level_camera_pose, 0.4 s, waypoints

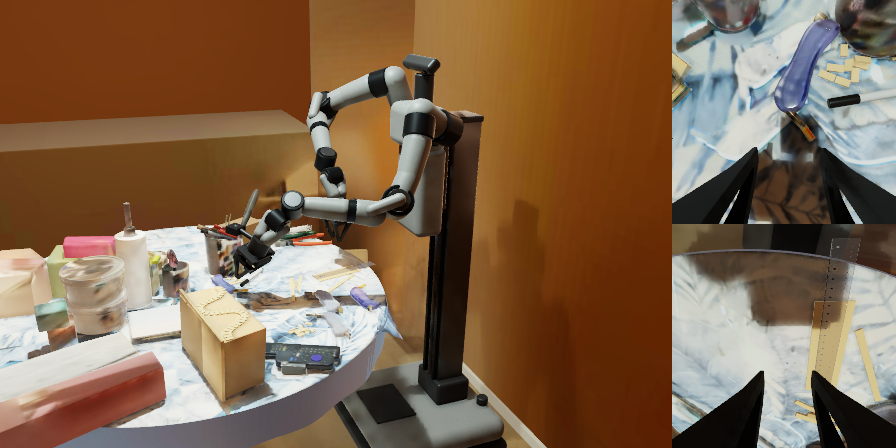R 1 725 1872, -2 100 1, 53 2 -85, 38. L -259 746 1644, -45 86 24, 54 5 84, 49. Camera 825, 0 34 94, 100 0 0
R500681718498600501553502415038 L435686661455586524554505584049

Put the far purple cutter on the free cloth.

R500681718498600501553502415039 L428688666449582526548502588051
